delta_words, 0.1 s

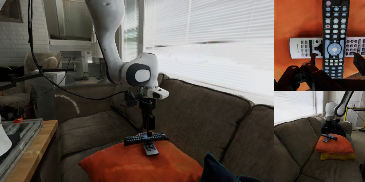R 54 360 593, 2 100 -6, -18 6 98, 70. Camera 622, 0 27 96, 100 -2 0

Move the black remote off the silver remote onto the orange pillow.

R left 1 down 21 tipaway 0 open 1
